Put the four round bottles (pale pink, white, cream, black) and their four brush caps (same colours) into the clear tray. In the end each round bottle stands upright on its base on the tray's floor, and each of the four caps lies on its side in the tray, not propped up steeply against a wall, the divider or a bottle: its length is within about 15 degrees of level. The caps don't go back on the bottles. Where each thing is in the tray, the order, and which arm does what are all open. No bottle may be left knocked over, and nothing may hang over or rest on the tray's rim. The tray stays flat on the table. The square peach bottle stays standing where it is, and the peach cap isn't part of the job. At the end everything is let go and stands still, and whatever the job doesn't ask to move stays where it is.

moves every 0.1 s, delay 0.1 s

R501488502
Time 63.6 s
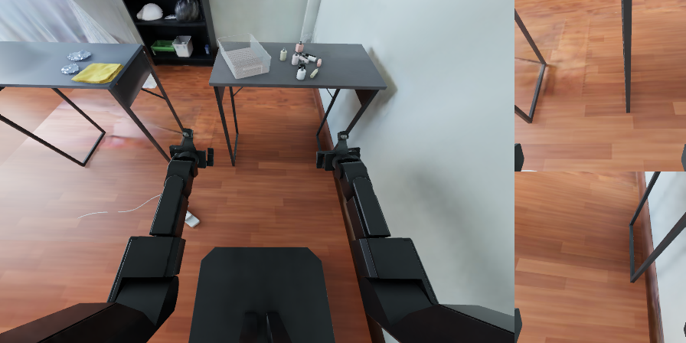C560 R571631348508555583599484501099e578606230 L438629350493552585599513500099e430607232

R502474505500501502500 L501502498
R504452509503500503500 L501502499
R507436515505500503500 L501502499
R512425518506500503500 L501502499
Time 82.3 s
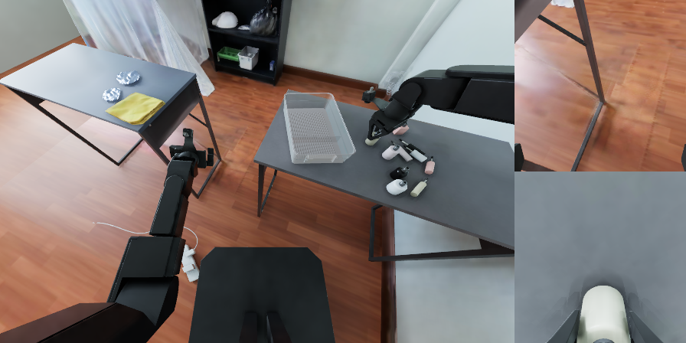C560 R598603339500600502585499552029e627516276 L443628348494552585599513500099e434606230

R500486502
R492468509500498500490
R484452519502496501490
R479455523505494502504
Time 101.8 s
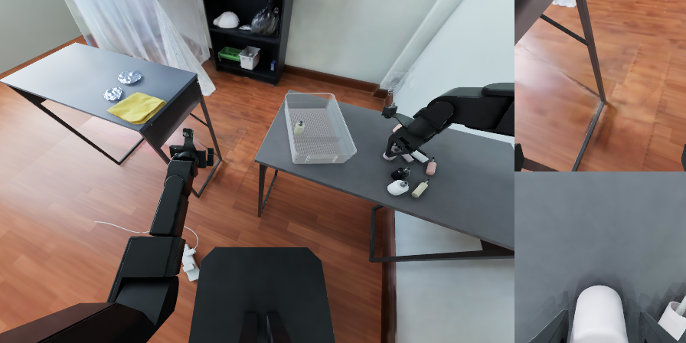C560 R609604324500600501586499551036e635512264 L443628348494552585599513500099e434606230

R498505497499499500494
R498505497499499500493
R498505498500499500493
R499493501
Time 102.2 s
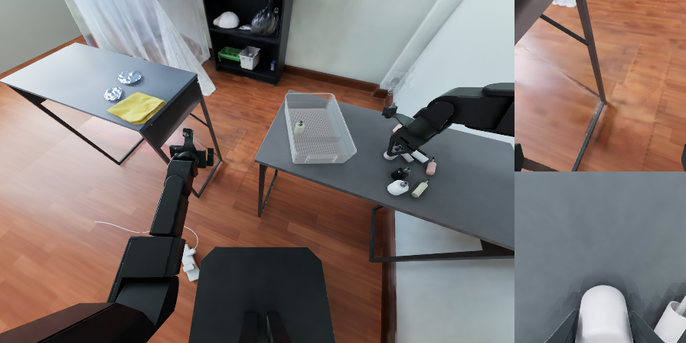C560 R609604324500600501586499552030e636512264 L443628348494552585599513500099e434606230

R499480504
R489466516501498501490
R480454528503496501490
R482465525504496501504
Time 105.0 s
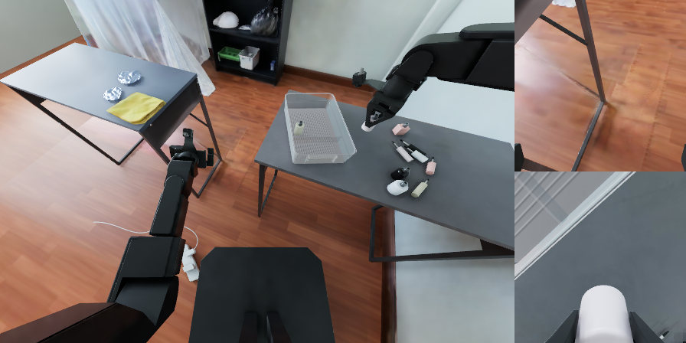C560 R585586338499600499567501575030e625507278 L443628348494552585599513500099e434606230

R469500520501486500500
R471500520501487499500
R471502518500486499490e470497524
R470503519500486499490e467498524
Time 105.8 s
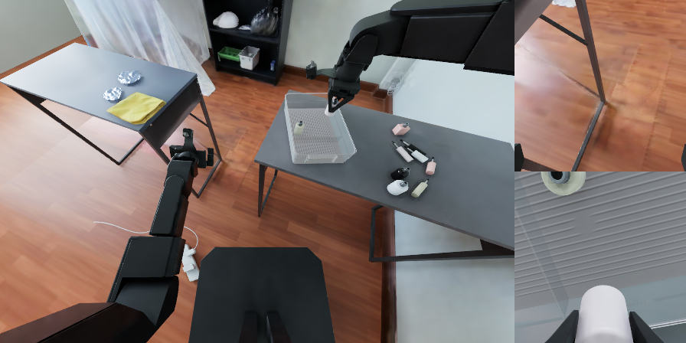C560 R559584352499600500527500596030e602506297 L443628348494552585599513500099e434606230

R472513517499489499490
R473520515498491499504
R473524515499492499500
R477528512499494499500
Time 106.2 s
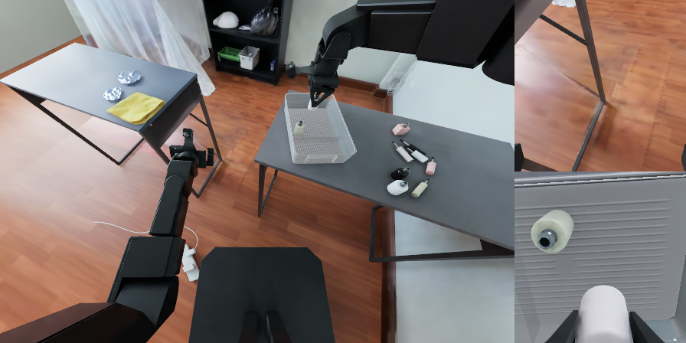C560 R545586360500600501505499600030e585508305 L443628348494552585599513500099e434606230

R483528509499497500490
R490525505498499500490
R497524502498500499504
R500523501
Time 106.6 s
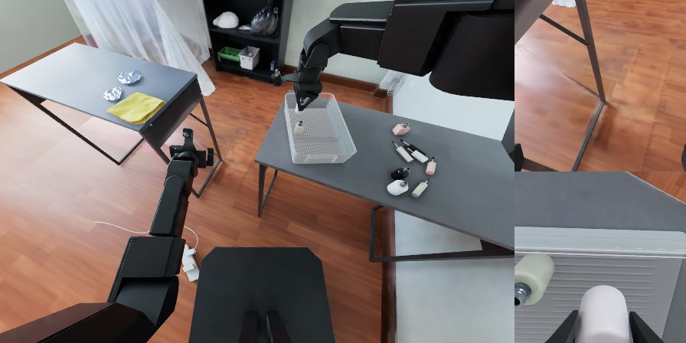C560 R538593364500600501498499600030e574513309 L443628348494552585599513500099e434606230

R500523498
R500522496
R499519496498500500490e498516500
R500517496498500500504
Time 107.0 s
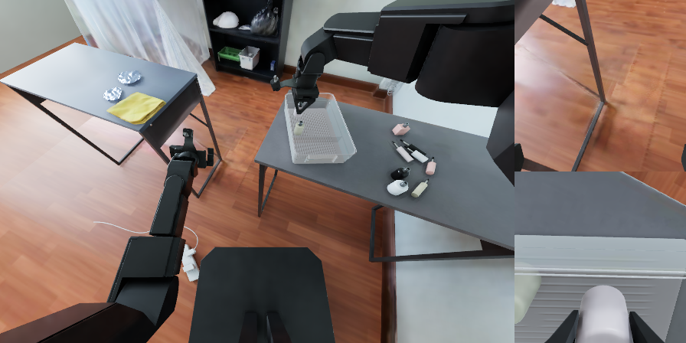C560 R538598365501600501498499600030e571516309 L443628348494552585599513500099e434606230

R498518496
R500518496
R499517495499500500490
R500515495
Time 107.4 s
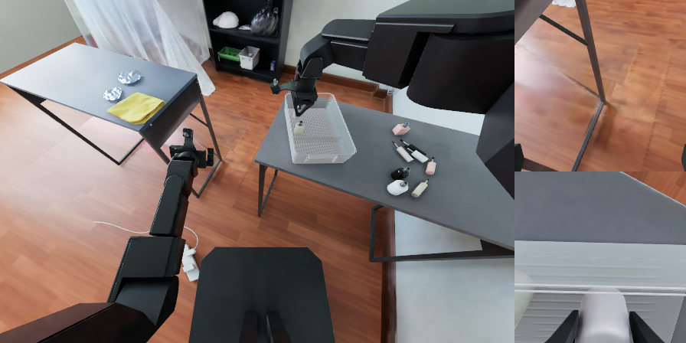C560 R538601366500600501499499600030e571519309 L443628348494552585599513500099e434606230

R500512494498500500504
R501511494
R500511494498500500490
R500510494
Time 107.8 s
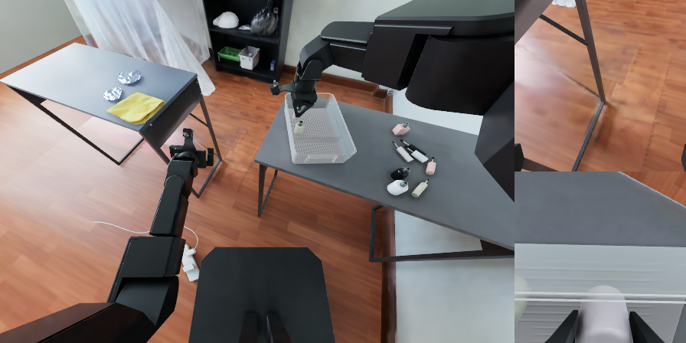C560 R538601366500600502499498600030e571520309 L443628348494552585599513500099e434606230

R500511494498500500504
R500508495
R500504498499500499490
hold
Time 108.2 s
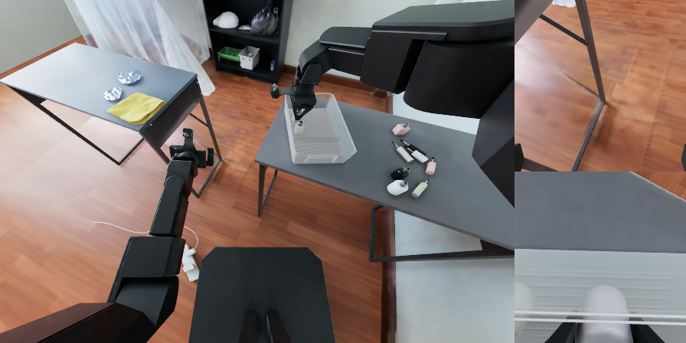C560 R538604365500600500499500600030e571521309 L443628348494552585599513500099e434606230

R499502499500500500504
R500502500
R500501499500500500490
R500500499500500500516
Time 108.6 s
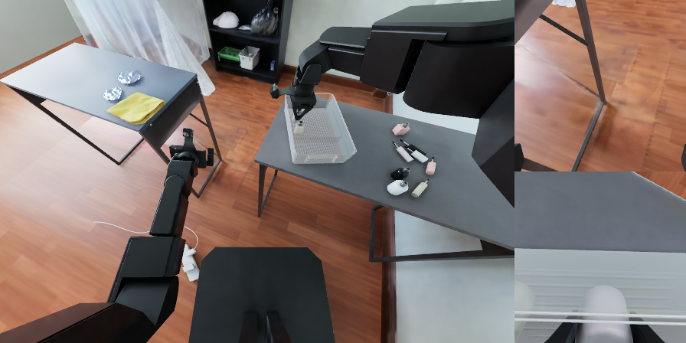C560 R538604365500600500499500600030e571521309 L443628348494552585599513500099e434606230

R501500499499500500517
R501488500499500500512
R501476502
R511466497502504500500
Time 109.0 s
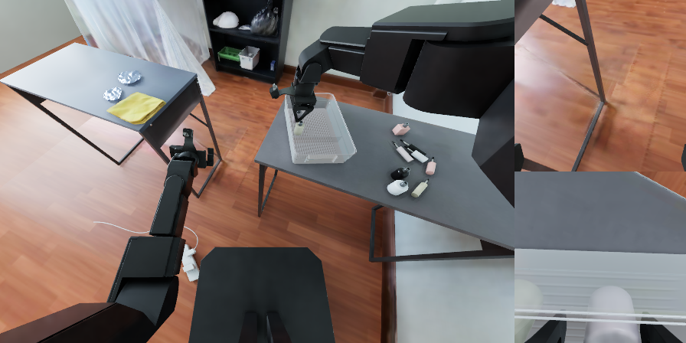C560 R537603363500600498499502600045e572520309 L443628348494552585599513500099e434606230

R521457492503508500500
R532465482502509500500
R531478478502510501500
R524488471500510501500
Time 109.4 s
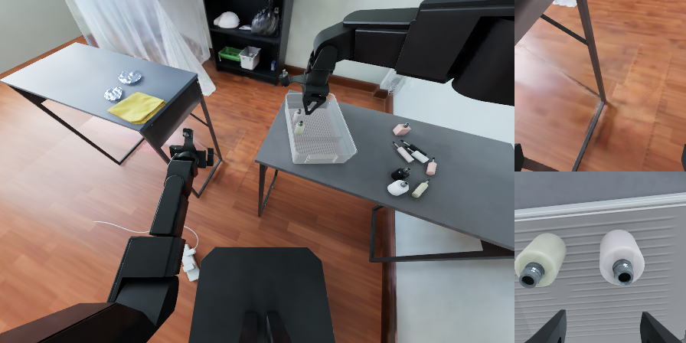C560 R545592359501600499514500599045e586514305 L443628348494552585599513500099e434606230

R521490472500510501500
R522490474501511501500
R525490474501513500500
R526491473501514500500
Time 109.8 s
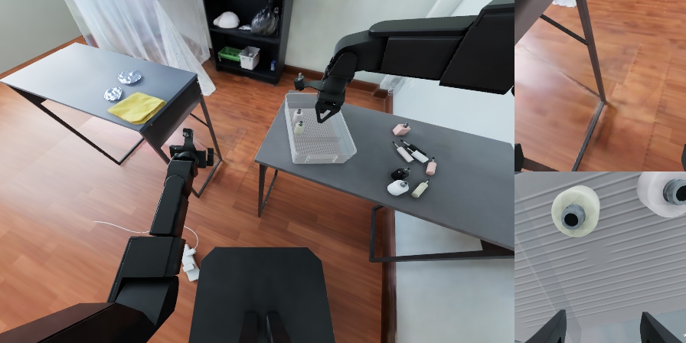C560 R554592349501600499533501594045e602512298 L443628348494552585599513500099e434606230

R525491474501514501500
R525492473501514501500
R526492474501515500500
R525493473500516500513e527488474
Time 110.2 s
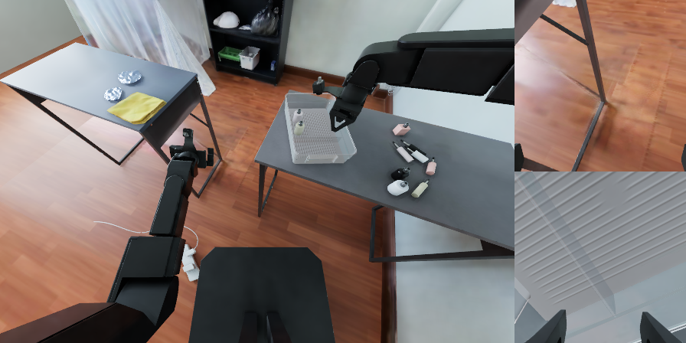C560 R564591339501600499554501584045e615511289 L443628348494552585599513500099e434606230

R524493473501516501513e525487474
R526493473501515499508
R527495471500516500500
R526496471500515500500
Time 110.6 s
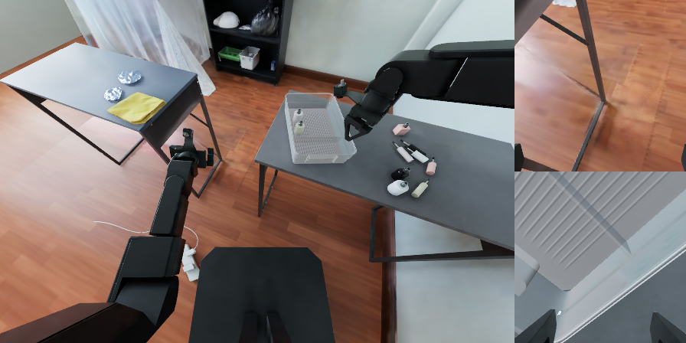C560 R573590329500600500574500567057e624509279 L443628348494552585599513500099e434606230

R526496471500515500500
R525496472500515501500
R525496472500514501500
R526497472500514500500
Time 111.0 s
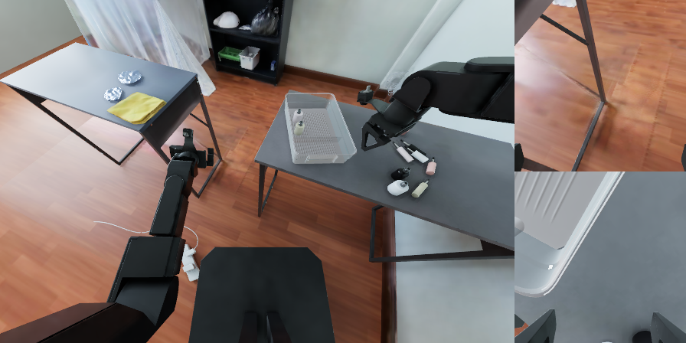C560 R583590319500600499587500549057e632509268 L443628348494552585599513500099e434606230

R525498471500514500500
R522499472500512500500
R520500475500510500500
R515500480500507501500
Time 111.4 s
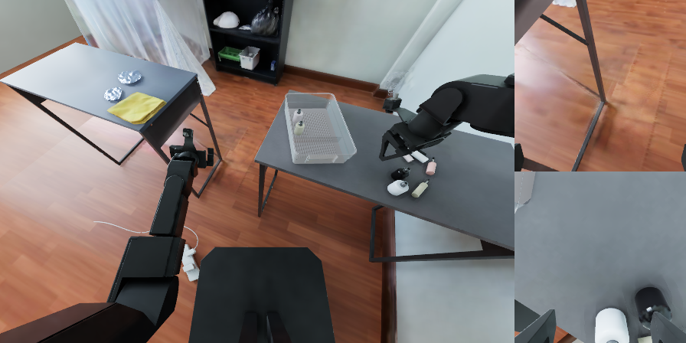C560 R592589309501600500595499531057e638509257 L443628348494552585599513500099e434606230

R513500483500505501500
R512500485500505500500
R511501487500505500500
R508501489500503500500
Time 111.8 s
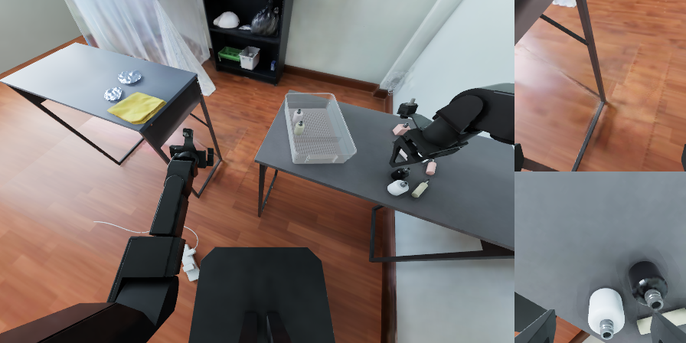C560 R597589305500600500597500524057e641508250 L443628348494552585599513500099e434606230

R507501489499503500500
R507502489
R507503489500502500500
R507504489500503500500
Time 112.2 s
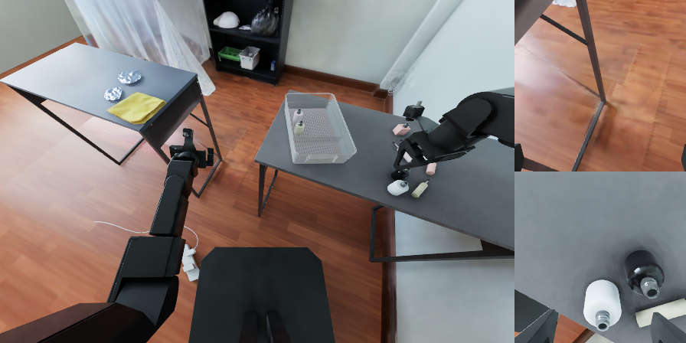C560 R599590302500600500598500521057e642508248 L443628348494552585599513500099e434606230

R506504489
R504504491
R503503493
R502503494
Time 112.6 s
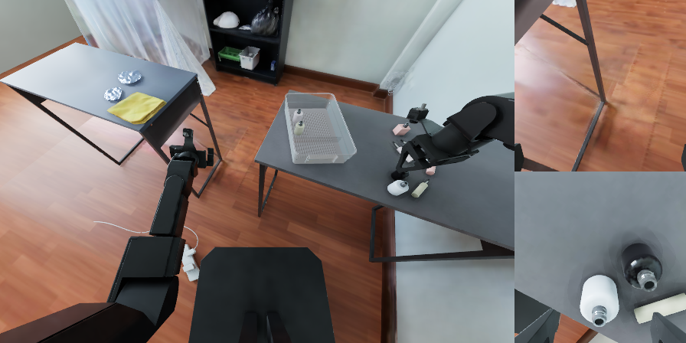C560 R600590301500600501598500520057e643508246 L443628348494552585599513500099e434606230

R502503494
R502503494
R502502496
R502501498
hold
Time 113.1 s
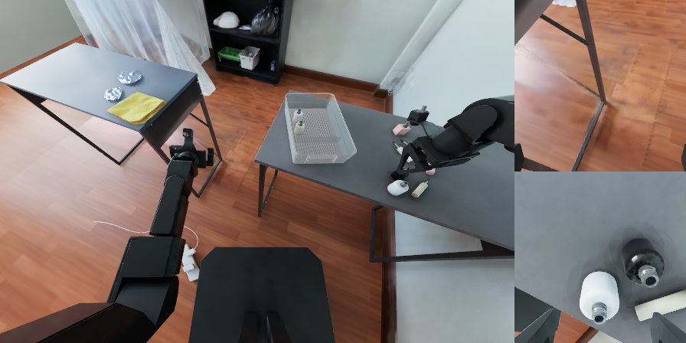C560 R600591300500600500598500519057e643509245 L443628348494552585599513500099e434606230

hold
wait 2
R501508496
R502517493
R502523488
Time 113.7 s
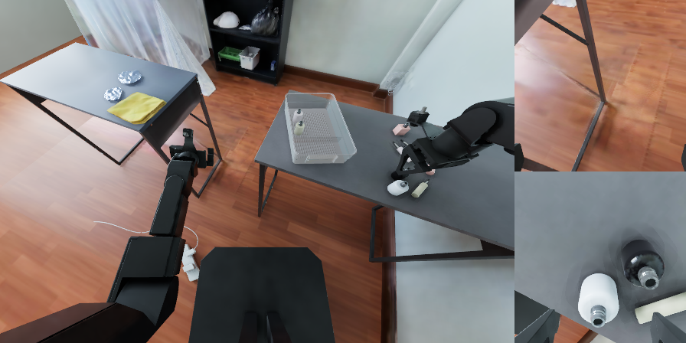C560 R600592299500600501598500519057e643509245 L443628348494552585599513500099e434606230

R502523489
R501519491
R501517492
R500514494
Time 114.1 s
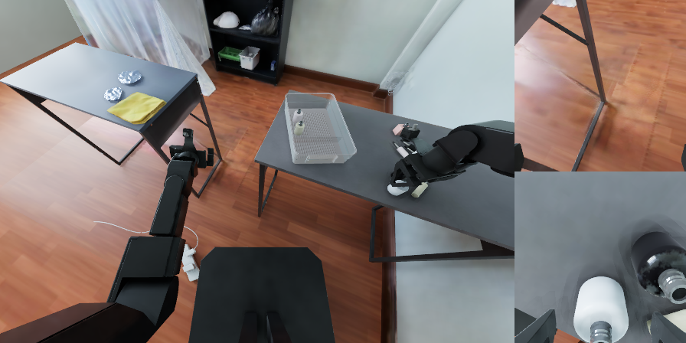C560 R601601295500600500598500519057e643511246 L443628348494552585599513500099e434606230

R500512495
R500509498
R499507499
R500504501500500499470
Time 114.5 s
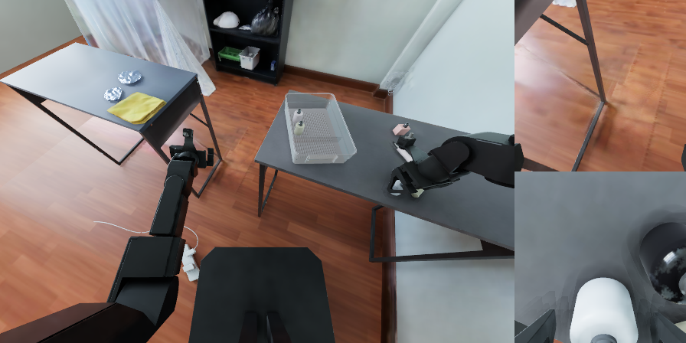C560 R601605293500600500598500519057e643512246 L443628348494552585599513500099e434606230

R500502502500500499470
R499501503500500500483
R498501503500500500494
R499501503500500500493
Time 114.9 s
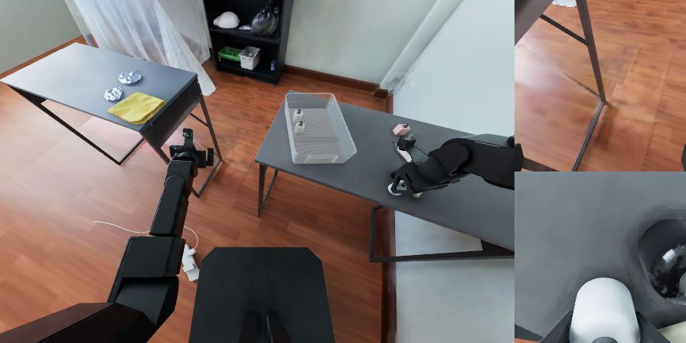C560 R601605292500600500598500518035e643513246 L443628348494552585599513500099e434606230

R498501503500499500493
R497488508500499500504
R497476514
R488462528503495501490
R479452538505491501490
R478464534505491501504e495497513
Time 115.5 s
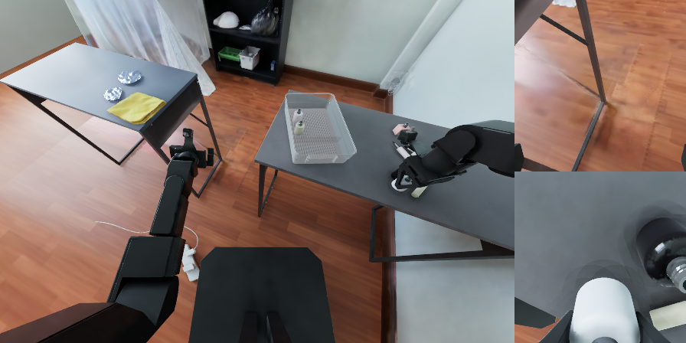C560 R600598295501600495597500522035e643511247 L443628348494552585599513500099e434606230

R483479524505493501500e496500510
R490491512502496501500
R493494507500496500500
R494493510501497500500
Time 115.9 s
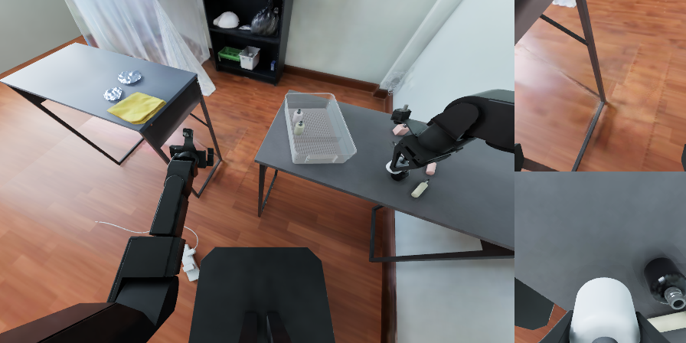C560 R593591302500600498595500532034e641510251 L443628348494552585599513500099e434606230

R494493511502497500500
R495491511502497500500
R495490512503497500500
R496490513503498500500
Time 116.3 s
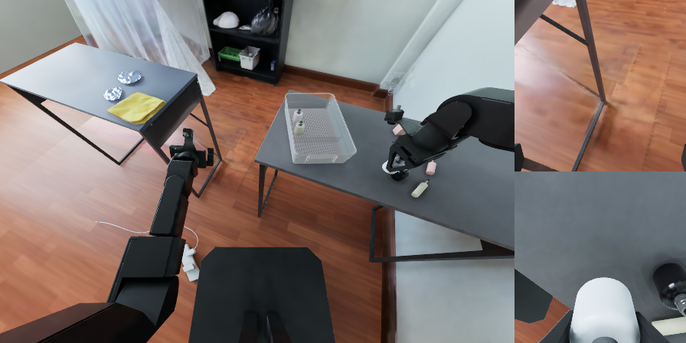C560 R591591302500600496593501536034e640510253 L443628348494552585599513500099e434606230

R497491512503499500500
R499491511503500500500
R500491510503500500500
R500491509503500500500
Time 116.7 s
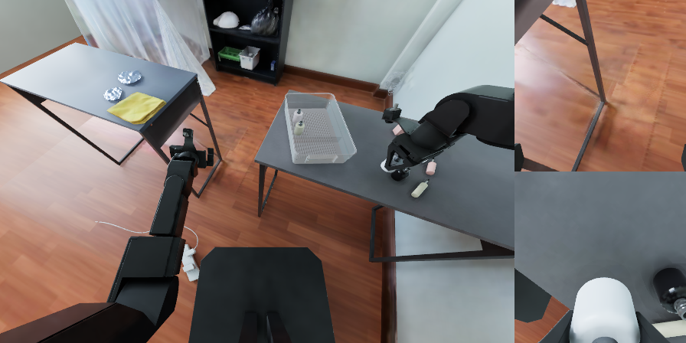C560 R590590303500600496593501538034e640510254 L443628348494552585599513500099e434606230

R500492509503500500500
R499494507
R499497505
R499498503
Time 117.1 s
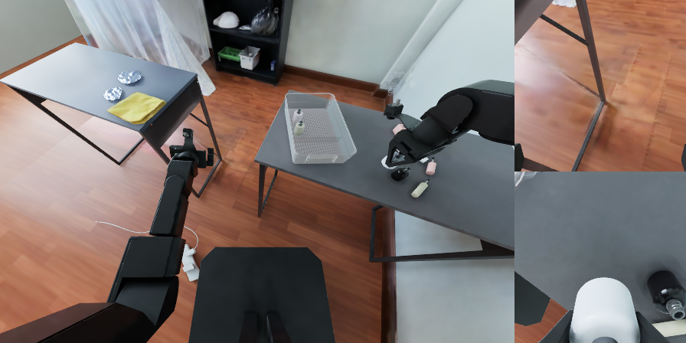C560 R590589305500600498593500538034e640509254 L443628348494552585599513500099e434606230

hold
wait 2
R490498505501495500500
R480495509501490500500
R471496513500484500500
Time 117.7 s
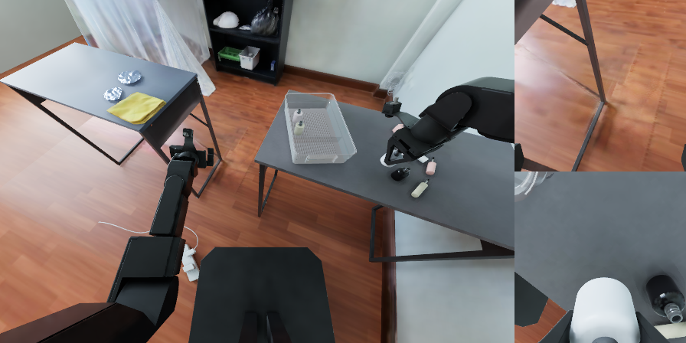C560 R588588306500600499591500542034e639509256 L443628348494552585599513500099e434606230

R469498515500481500500
R472500515500482500500
R475501514501482500500
R478501513501482500500
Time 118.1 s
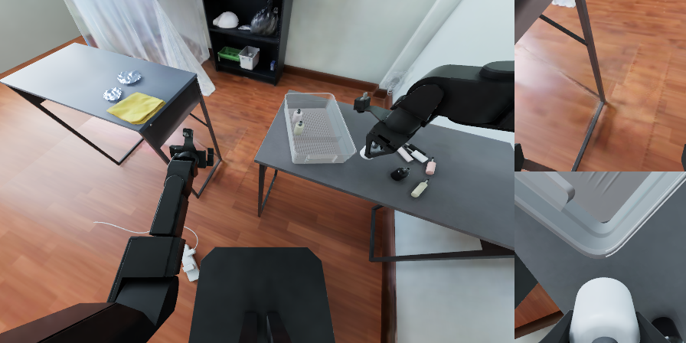C560 R577587311500600499578501563034e634509266 L443628348494552585599513500099e434606230

R478501512500482500500e482493523
R478502513500482500500e480491524
R480504511499482498500
R481508510499482498500
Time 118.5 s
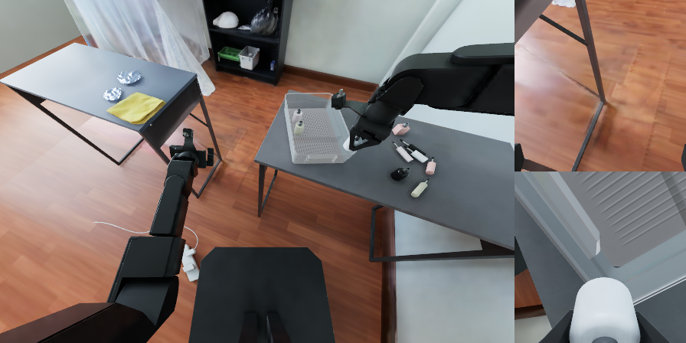C560 R566585316498600501557500582034e627507275 L443628348494552585599513500099e434606230

R480508510499482499500
R479509511499483499500
R478510512499483499500
R476514512499483499500
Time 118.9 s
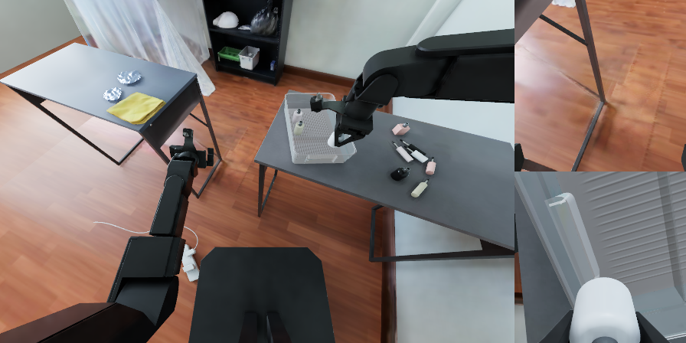C560 R555586322499600501527499596034e618506285 L443628348494552585599513500099e434606230

R476518512499483499500
R478525509498486499500
R484531505497491499500
R491530499496495498500
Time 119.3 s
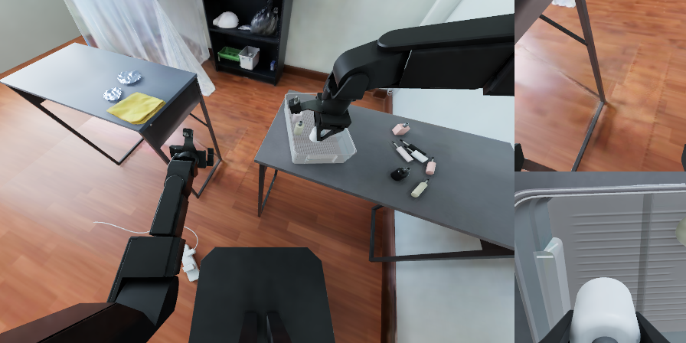C560 R545590328498600503503497600034e607507294 L443628348494552585599513500099e434606230

R498528497497498498500
R500525496
R502526493496500499500
R502524492496499499500
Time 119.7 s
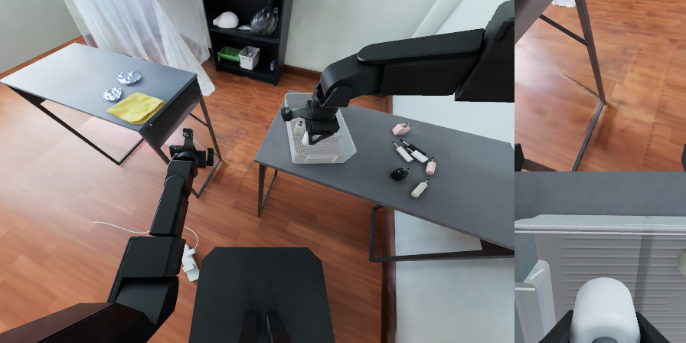C560 R542595330499600503500497600034e603511297 L443628348494552585599513500099e434606230

R502520493497499499500
R502519493
R502519492497500499500
R503520491497500499500
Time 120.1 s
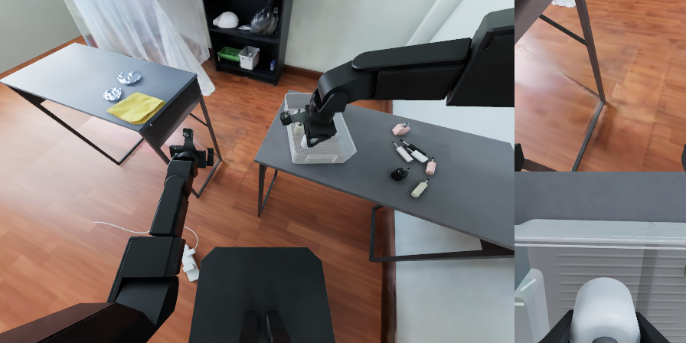C560 R542599330498600503499497600034e602513298 L443628348494552585599513500099e434606230

R503520491497500499500
R503517491497501499500
R503514492497500499500
R502512492497500499500
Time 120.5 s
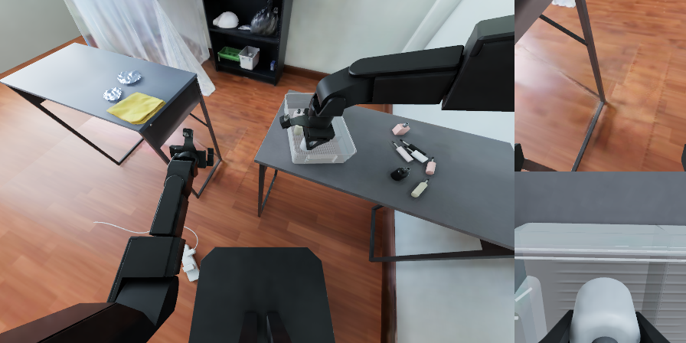C560 R542602330498600502499498600034e602515298 L443628348494552585599513500099e434606230

R502512492
R502512492497500499500
R502512491497500499500
R502509493
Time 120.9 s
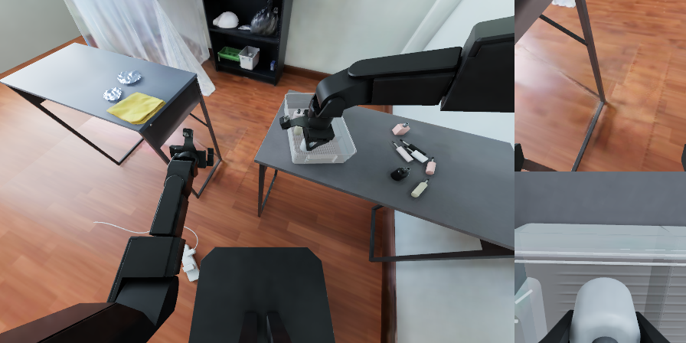C560 R542602330499600502499498600034e602515298 L443628348494552585599513500099e434606230

R500504496
hold
hold
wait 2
R500500499500500500514
